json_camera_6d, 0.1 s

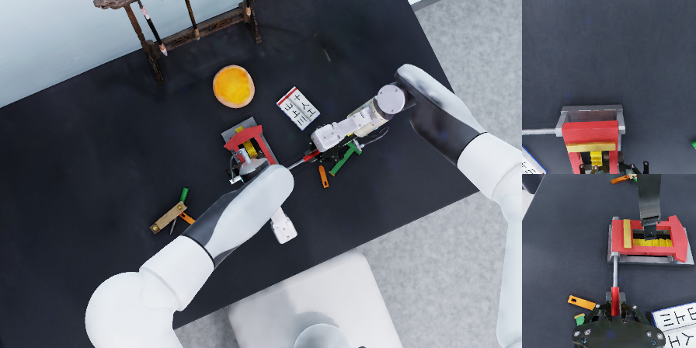R 119 -45 1245, -62 43 66, -49 -87 10, 12. L -38 -25 1244, -16 -16 97, -87 49 -6, 12. Camera 1274, 0 -12 -99
{"right": {"position": [0.119, -0.045, 1.245], "rotation": [-0.612, 0.259, -0.747, -0.491, -0.865, 0.102], "gripper": 0.012}, "left": {"position": [-0.038, -0.025, 1.244], "rotation": [0.469, 0.855, 0.223, -0.868, 0.492, -0.062], "gripper": 0.012}}

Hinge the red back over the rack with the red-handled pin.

{"right": {"position": [0.108, -0.038, 1.244], "rotation": [-0.611, 0.263, -0.746, -0.496, -0.863, 0.102], "gripper": 0.000}, "left": {"position": [-0.038, -0.026, 1.244], "rotation": [0.468, 0.855, 0.222, -0.869, 0.491, -0.060], "gripper": 0.000}}
